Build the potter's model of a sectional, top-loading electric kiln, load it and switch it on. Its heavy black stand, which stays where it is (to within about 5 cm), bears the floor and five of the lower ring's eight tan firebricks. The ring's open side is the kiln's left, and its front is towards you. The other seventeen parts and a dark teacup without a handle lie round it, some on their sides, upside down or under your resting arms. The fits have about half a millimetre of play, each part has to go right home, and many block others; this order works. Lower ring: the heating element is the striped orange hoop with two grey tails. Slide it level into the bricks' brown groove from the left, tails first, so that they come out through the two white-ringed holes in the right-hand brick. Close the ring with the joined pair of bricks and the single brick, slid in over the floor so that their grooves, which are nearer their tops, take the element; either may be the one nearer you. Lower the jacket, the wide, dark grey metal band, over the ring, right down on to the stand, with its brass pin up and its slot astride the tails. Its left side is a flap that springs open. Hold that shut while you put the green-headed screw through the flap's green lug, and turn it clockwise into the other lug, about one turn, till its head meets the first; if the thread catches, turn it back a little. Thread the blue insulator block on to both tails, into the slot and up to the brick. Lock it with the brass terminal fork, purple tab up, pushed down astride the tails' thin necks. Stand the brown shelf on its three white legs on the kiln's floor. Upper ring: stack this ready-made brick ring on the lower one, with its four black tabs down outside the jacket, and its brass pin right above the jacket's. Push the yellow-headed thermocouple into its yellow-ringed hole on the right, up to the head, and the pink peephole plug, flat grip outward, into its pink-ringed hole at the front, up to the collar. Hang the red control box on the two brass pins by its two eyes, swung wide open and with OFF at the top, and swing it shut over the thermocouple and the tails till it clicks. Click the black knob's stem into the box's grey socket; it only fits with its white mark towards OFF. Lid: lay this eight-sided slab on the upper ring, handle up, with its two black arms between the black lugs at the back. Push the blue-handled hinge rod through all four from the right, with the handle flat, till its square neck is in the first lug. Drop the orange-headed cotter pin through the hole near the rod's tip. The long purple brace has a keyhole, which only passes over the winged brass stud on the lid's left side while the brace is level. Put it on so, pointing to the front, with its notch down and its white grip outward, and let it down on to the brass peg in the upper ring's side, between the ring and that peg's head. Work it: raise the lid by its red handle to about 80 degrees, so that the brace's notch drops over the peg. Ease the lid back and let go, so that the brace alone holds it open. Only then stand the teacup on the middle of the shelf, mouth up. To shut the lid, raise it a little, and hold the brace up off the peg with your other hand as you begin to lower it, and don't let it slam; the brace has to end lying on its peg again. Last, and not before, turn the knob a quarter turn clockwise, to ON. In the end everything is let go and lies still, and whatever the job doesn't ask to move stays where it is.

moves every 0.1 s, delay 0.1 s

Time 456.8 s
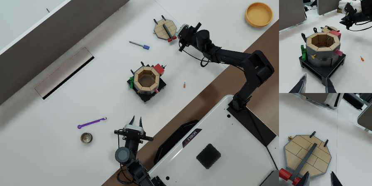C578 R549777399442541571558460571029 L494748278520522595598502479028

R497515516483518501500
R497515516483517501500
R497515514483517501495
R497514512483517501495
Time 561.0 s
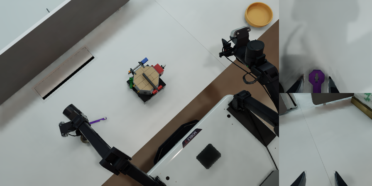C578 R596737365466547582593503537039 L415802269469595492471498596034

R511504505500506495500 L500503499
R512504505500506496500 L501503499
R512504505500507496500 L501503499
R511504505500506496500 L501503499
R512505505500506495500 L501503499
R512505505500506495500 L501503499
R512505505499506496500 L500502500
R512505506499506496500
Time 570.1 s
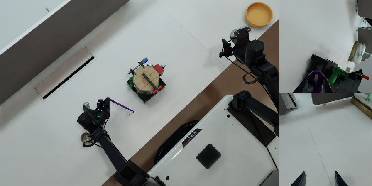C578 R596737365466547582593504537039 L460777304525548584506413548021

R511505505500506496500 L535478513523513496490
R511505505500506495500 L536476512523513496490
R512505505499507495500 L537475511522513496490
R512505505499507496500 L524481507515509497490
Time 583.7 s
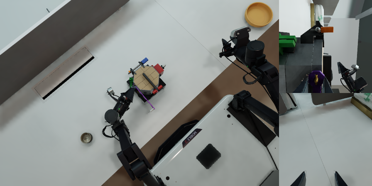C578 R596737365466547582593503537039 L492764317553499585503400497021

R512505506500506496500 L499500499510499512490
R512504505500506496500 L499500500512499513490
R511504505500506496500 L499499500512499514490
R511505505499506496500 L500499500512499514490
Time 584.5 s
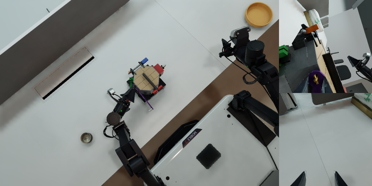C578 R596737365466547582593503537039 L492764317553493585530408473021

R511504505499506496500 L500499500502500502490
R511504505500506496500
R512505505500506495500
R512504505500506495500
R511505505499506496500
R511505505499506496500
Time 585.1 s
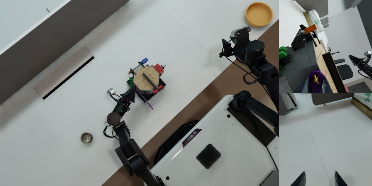C578 R596736365466547582593503537039 L492764317553493585532410472021

R512505505499506495500
R512505505500506495500
R512505505500506495500
R511504505500506496500
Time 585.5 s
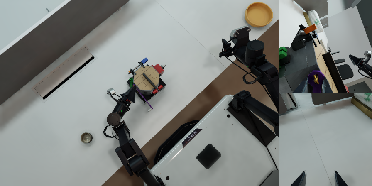C578 R596737365466547582593503537039 L492764317553492584533410471021

R511505505499506496500
R511505505500506496500
R511505505500506495500
R512505505500506495500
R512505505500506496500
R511505505499506496500
R511505505499506496500
R512505506500507495500
R512504505500506495500
R512504505500506496500
R512504505500506496500
R511504505500506496500
R511505505500506495500
R511505506500506495500
R500508497496509501500 L500500500500500500523
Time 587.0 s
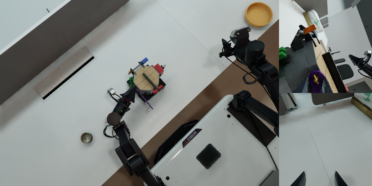C578 R596737365466547582593503537039 L492764317553492584533410471021

R488511487493511507500 L500500500500500500523
R491512487493512507500 L500500500500500500516
R493512488493514507500
R489513486492515508500
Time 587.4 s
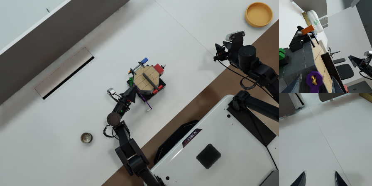C578 R587738359462549579592517535039 L492763317553492584533411470042

R491512489493514507500
R492510489494515507500 L496503493
R488509488494515508500 L492504485
R491508490495514507500 L490503484
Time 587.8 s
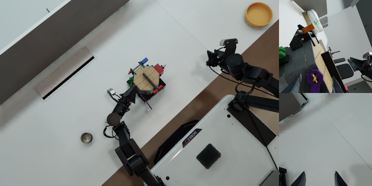C578 R578742351460553575591533525039 L492764316553492584533410470042

R491507491496514508495 L492498482500499503500
R487507489496514509495 L494495478501499506500
R489506492497513507500 L495496480501499507500
R489505492497514508500 L497497480500498510500
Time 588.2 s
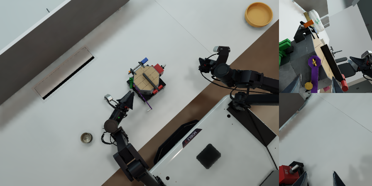C578 R568745342457555572586548514035 L488763309553493585537412470042

R486505490497514509500 L501495479501497514500
R488505493498513508500 L501495482501497513500
R487505494498513508500 L501496482501497514500
R484504492498514510500 L501496480501496515500
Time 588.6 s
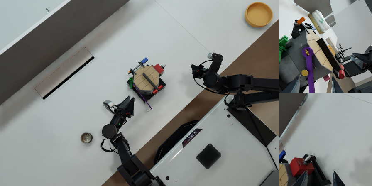C578 R559748335455557569579561502035 L488761301551500586552420469042

R486503494499512509500 L501497483501497513500
R485502494500513509500 L501497484501497514500
R481502492499513511500 L502497483500496515500
R484502494500512509500 L501497485501496513500
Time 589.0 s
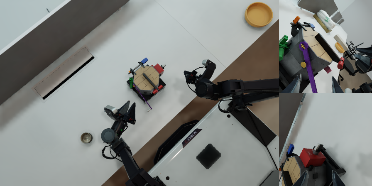C578 R549751327453558567570571489035 L488758295547506588566432469042

R484501495500512510495 L501499485500496513500
R481501493500513511495 L502498484500496514500
R483502495500512510500 L502497486501497513500
R483502495500512511500 L502498487501497514500
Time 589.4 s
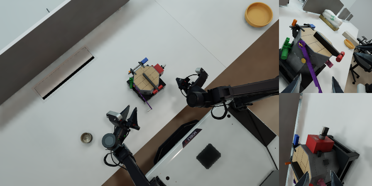C578 R540753320450557565558578476030 L489755289542511590579446470042

R480501493500512512500 L503498486500496515500
R482501495501511510500 L503497488500496513500
R484501497501511510500 L503499489500496512500
R486500499502511509500 L503499489500497512500
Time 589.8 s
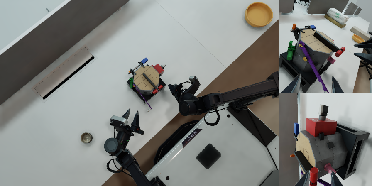C578 R530755312446556563544583465030 L490752285536516592589463472042

R487500499502510508500 L503498490500497512500
R493499504504509505500 L501501493499498508500
R500497510506508502500 L502501493499497509500
R505496514507507500500 L504499492500497511500
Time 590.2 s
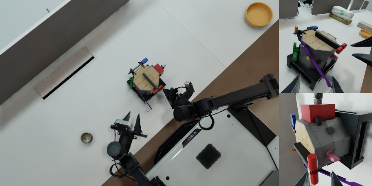C578 R524757308444554563534584458030 L491750282530519593594476474042

R506496514508506499500 L504497492501497512500
R506497514508506499500 L503501495500498507500
R506497514508506499500 L502502496499498506500
R506497514508506498500 L503500495499498507500
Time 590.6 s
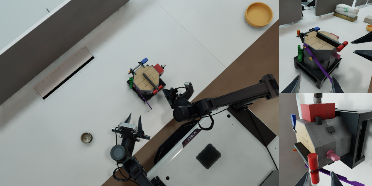C578 R524756308444554563533584457030 L492748280525520595597490477042

R506497514508505498500 L504499495500498508500
R507497514508505498500 L504500495500497508500
R507497514508505498500 L503501496499498507500
R507498514508505498500 L500502498499499504500
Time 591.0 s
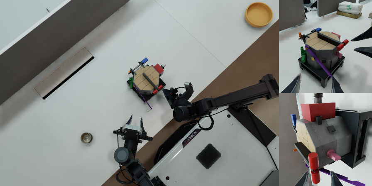C578 R524756308444554563532584457030 L493746278521521596598501479042

R507498514508505498500 L499504499
R507497514508505498500 L499502500
R507497514508505498500 L499502500
R507497514508505498500 L499502500
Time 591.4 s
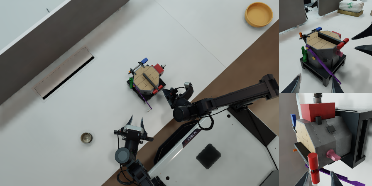C578 R524756308444554563532584457030 L493746278520522596598503479042

R507497514508505498500 L499502500
R507497514508505497500 L499502500
R507497514508505497500 L499502499
R506498512507505498500
R505497511507504499500
R504497511507504499500
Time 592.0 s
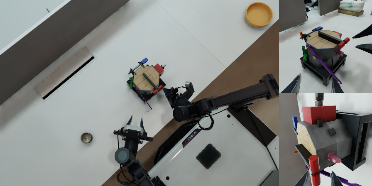C578 R524756309445553565532585458030 L493747277519522596598503479042

R504498510506504498500
R505498510506504498500
R505498510506504498500
R504498510506504499500
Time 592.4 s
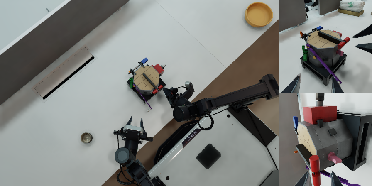C578 R524756309445553565533585458030 L493747277519523595598503480042

R505498510506504499500
R505498510506504499500
R505498510506504498500
R504497510506504499500
R504498510506504499500
R504498510506504499500
R504497510506504498500
R505498510506504498500
R505498510506504498500
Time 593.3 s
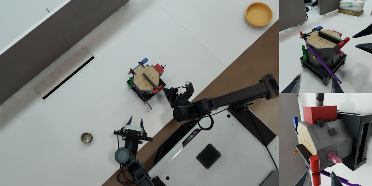C578 R524756309445553565532585458030 L493747277519523595598503479042

R505498510506504498500
R505498510506504498500
R500500516507504499500
R497501520508504499500
R495502522508503499500
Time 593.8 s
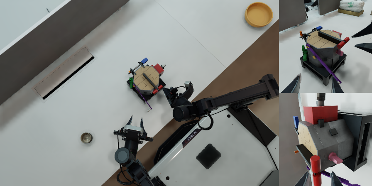C578 R524756310445552565532585459030 L493747277519523595598503479042

R497502518507503498500
R498503515506503498500
R499504513505503498500
R499504513505503498500
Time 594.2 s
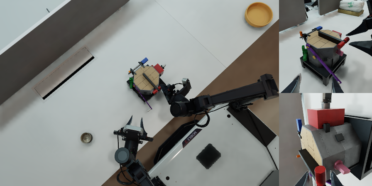C578 R521757314445550567531587461030 L493747277519523595598503479042

R500504513505503498500
R500504514505503498500
R501504512505503498500
R502502510505503498500
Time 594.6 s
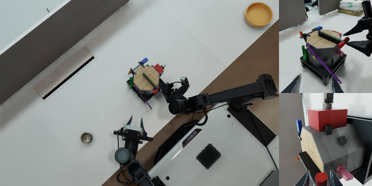C578 R519758316445549567531587462030 L493747277519523595598503479042

R504502508504503498500
R504501508504503498500
R504501508504503497500
R504501508504503498500
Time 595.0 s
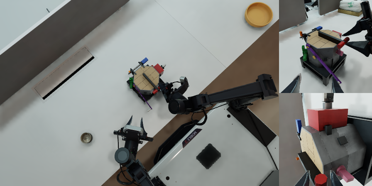C578 R519758316444549567531587462030 L493747277519523595598503479042

R505501509505503498500
R505501509505503498500
R505500509504504498500
R505499508504504498500
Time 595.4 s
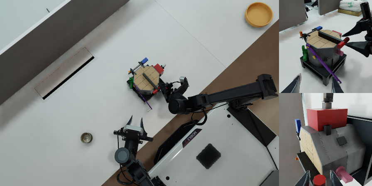C578 R519759316444549567532587462030 L493747277519523595598503479042

R505499508504504498500
R505499509504504498500
R505499509504504498500
R504500508504504498500
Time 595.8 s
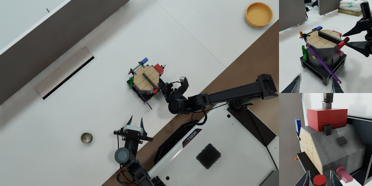C578 R519759316444549567532587462030 L493747277519523595598503479042

R504500508504504498500
R505500508504504498500
R505500509504504498500
R505500509504503498500
R505500508504503498500
R505500508504503498500
R505499508505504498500
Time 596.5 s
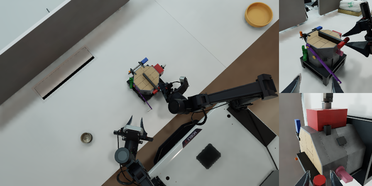C578 R519759316444550567532587462030 L493747277519523595598503479042

R505499508505504498500
R505499509505504498500
R505499509505504498500
R505499509505504498500
R505499509505504498500
R505499508505504498500
R505498507505504498500
R504499505504503498500
R503499505504503499500
R503499506504503499500
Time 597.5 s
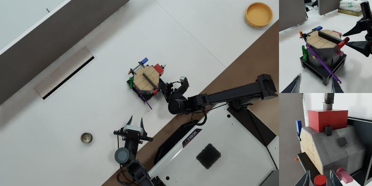C578 R519759316445549568532587463030 L493747277519523595598503479042

R503499506503503499500
R503499506503503499500
R503499506503503499500
R503499506503503499500
R503499506503503499500
R504500506503503499500
R503500505502502499500
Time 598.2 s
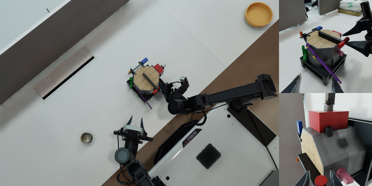C578 R520758317446548569532588464030 L493747277519523595598503479042

R502500503
R502500502
R502500502
R501500502
R501500502
R501500502
R501500502
R501500502
R501500502
hold
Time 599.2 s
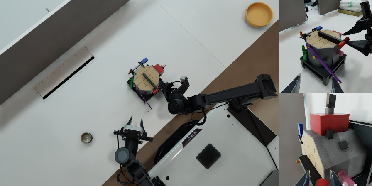C578 R520758318447548570532588464030 L493747277519523595598503479042

hold
hold
R501500500501500500476
R501500500501500500476
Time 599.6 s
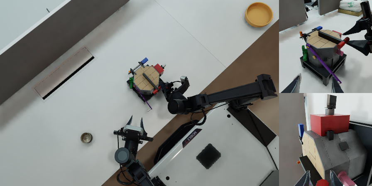C578 R520758318447548570532588465024 L493747277519523595598503479042

R500500500500500500489
R499499499500500500493
R500499499500500500493
R500499500500500501493
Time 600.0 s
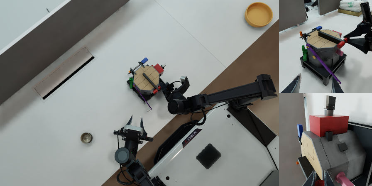C578 R520759318448548571533588465014 L493747277519523595598503479042

hold
hold
hold
R499498499
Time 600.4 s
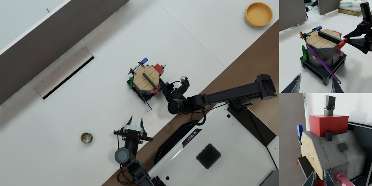C578 R520759318448548571532588465014 L493747277519523595598503479042

R500498499
hold
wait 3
R497483502
R495468505
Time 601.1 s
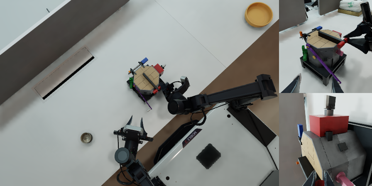C578 R520758318448548571532588465014 L493747277519523595598503479042

R492461509
R490462510
R488467512
R487470514
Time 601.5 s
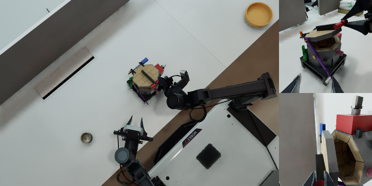C578 R517743322448546572530589465014 L493747277519523595598503479042

R484472517
R482473519
R480475521
R479477523
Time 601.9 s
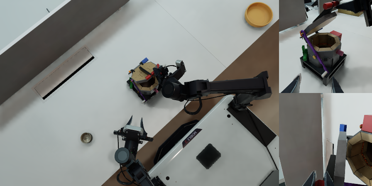C578 R511732329448547571531588465014 L493747277519523595598503479042

R478480525
R477483525
R485489516
R488492513
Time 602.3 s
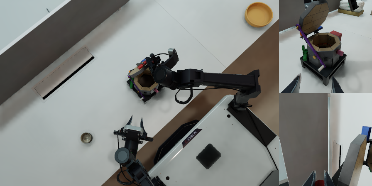C578 R503726338448548571532588464014 L493747277519523595598503479042

R487493515
R489494511
R490495510
R490494511
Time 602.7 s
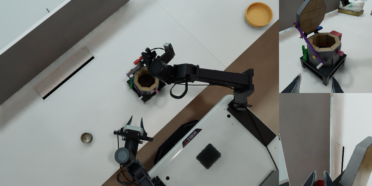C578 R499725343448548571533587464014 L493747277519523595598503479042

R491495510
R495496505
R498496502
R501497498
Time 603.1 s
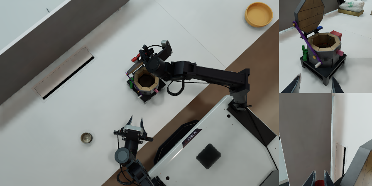C578 R497724345448548570533587464014 L493747277519523595598503479042

R503497496
R504498495
R505498494
R505498494
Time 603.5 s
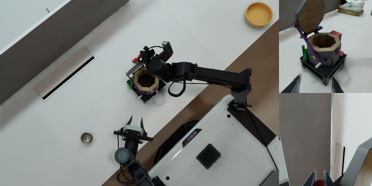C578 R498725344448548570533587465014 L493747277519523595598503479042

R505498494
R503498496
R501498497
R501498498
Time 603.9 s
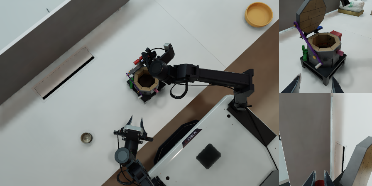C578 R499725343448548571532588464014 L493747277519523595598503479042

R501498498
R500498498
R500498499
R500498499
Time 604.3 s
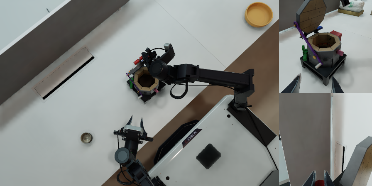C578 R499725343448548571532588464014 L493747277519523595598503479042

R500498498
R500498498
R500498499
R500498499
R500498499
R500498499
R500498498
R500498498
R500498499
R500498499
R500498499
R500498499
R500498499
R500498499
R500498499
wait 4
R500499499501500500514 L493501504494502504500
R500499499501500500514 L486502507488505509500
R500499500500500501510 L483505505484507513500
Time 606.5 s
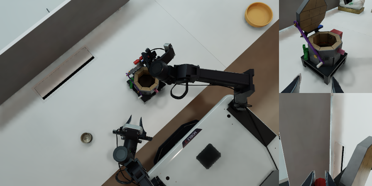C578 R500724342447548570533588465021 L491747278520527594597505478042

R500502503 L484509501483508513500
R507497493 L484513497482508513495
R515492482 L484515494482508514495
R519495483504498499500 L484517491483508514495
